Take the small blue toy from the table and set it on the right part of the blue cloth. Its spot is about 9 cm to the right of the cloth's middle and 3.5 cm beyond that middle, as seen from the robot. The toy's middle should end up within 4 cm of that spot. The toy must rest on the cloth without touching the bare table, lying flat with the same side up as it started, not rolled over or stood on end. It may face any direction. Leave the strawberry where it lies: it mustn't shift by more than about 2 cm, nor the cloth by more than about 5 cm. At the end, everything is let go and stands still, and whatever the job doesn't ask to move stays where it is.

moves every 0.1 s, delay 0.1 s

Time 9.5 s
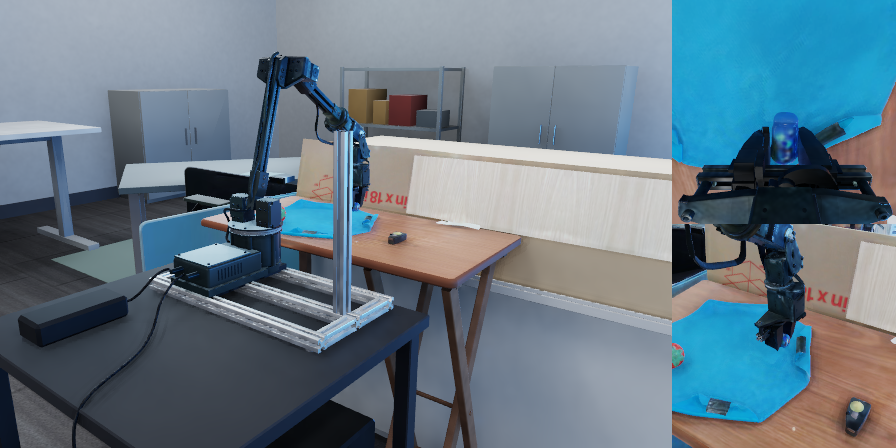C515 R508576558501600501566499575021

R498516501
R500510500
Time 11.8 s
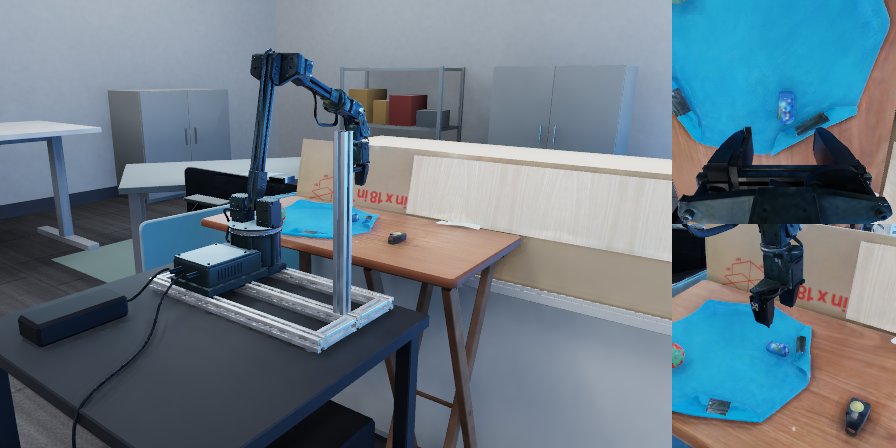C515 R508562558500600500565500576049

hold
hold
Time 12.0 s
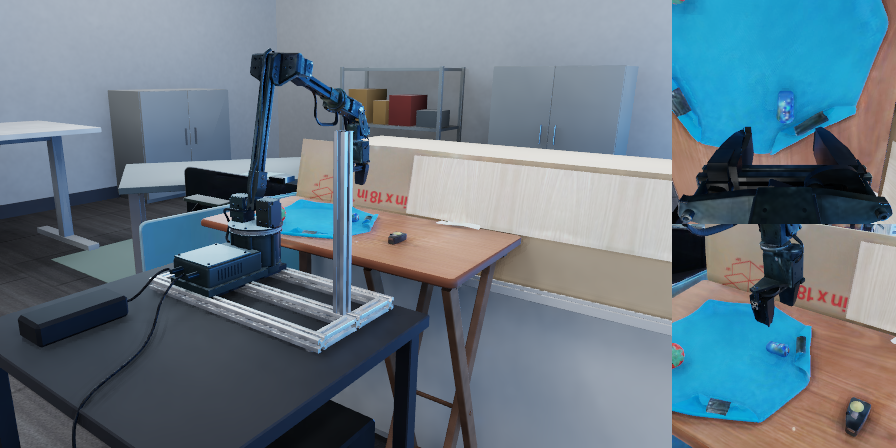C515 R508562558500600500565500576049

hold
hold
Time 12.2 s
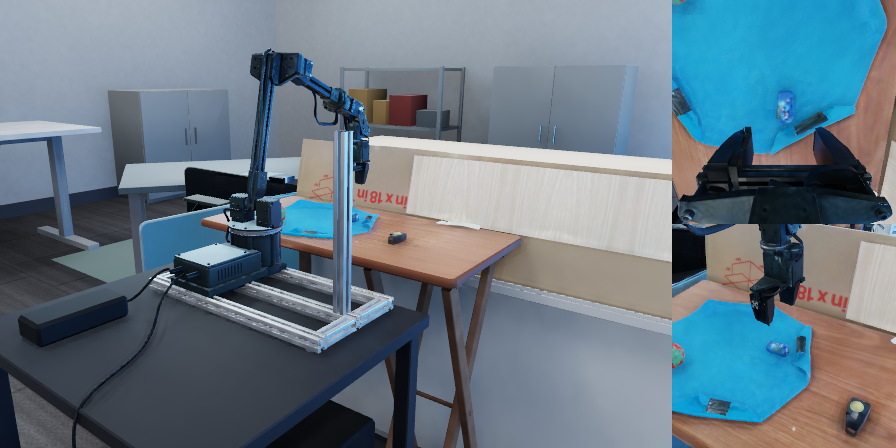C515 R508562558500600500565500576049

hold
hold
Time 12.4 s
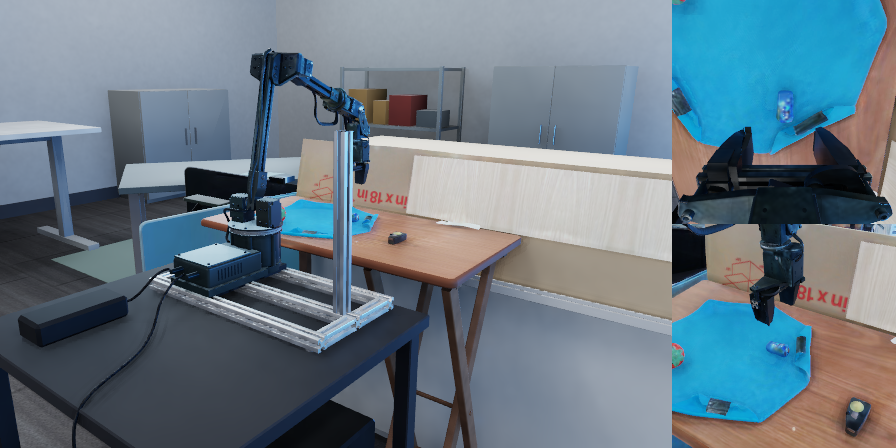C515 R508562558500600500565500576049

hold
hold
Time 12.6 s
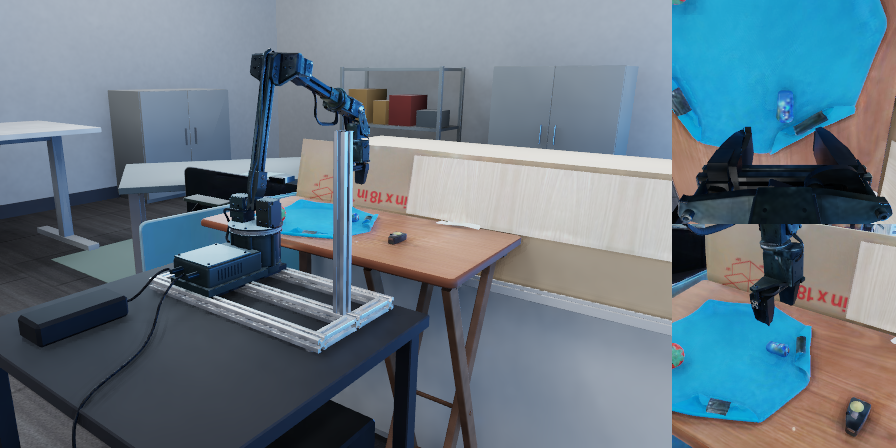C515 R508562558500600500565500576049

hold
hold
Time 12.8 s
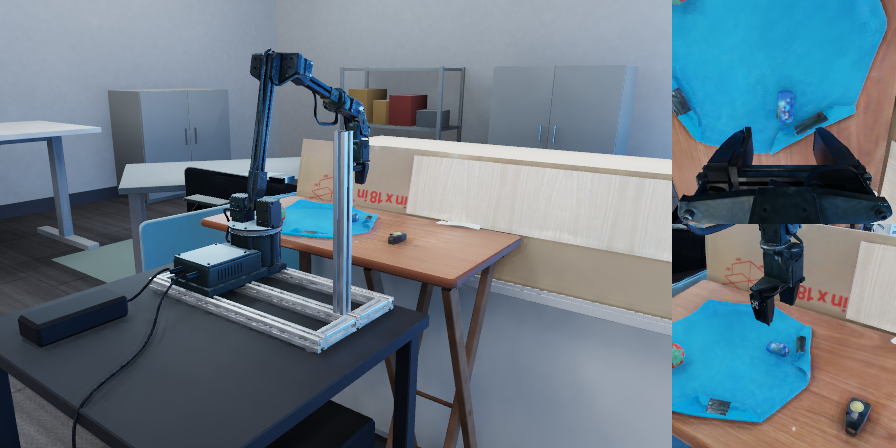C515 R508562558500600500565500576049

hold
hold
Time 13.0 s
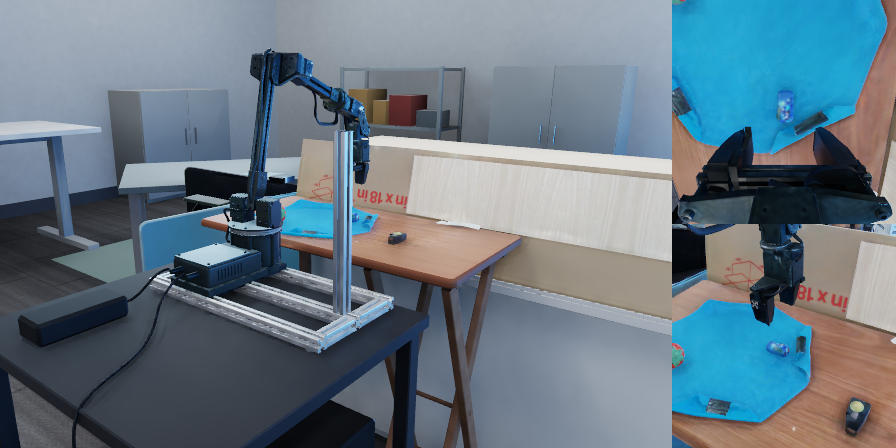C515 R508562558500600500565500576049

hold
hold
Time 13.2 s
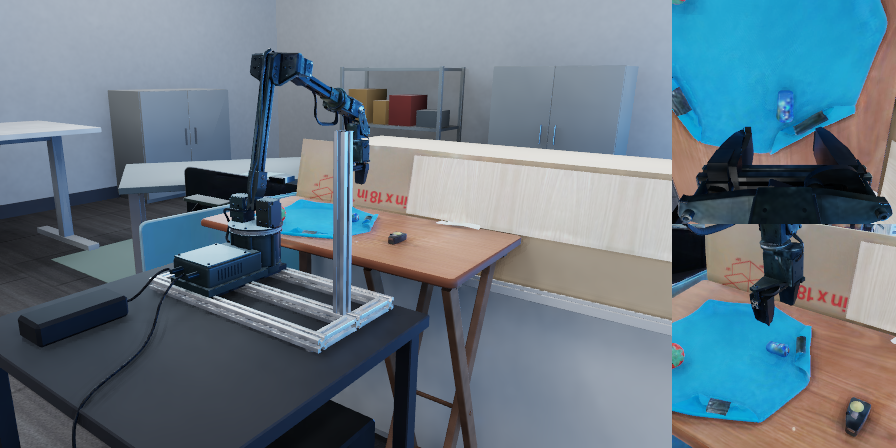C515 R508562558500600500565500576049

done
